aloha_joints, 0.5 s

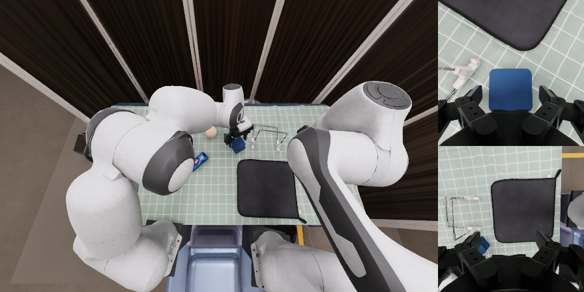R joints 1 -41 -1 -152 -1 113 45, 336 -250 324, 3 -1 -100, -100 -1 -3, 85. L joints -18 32 -10 -110 -17 130 84, 485 -66 56, -30 -19 -93, -59 81 2, 85. Camera 121 4 858, 38 4 -92, 10 -99 1
[-0.312, 0.562, -0.180, -1.925, -0.289, 2.275, 1.460, 1.00, 0.020, -0.723, -0.012, -2.658, -0.019, 1.964, 0.793, 1.00]

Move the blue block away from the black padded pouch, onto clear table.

[-0.322, 0.602, -0.188, -1.963, -0.302, 2.380, 1.468, 0.95, 0.020, -0.723, -0.012, -2.658, -0.019, 1.964, 0.793, 1.00]
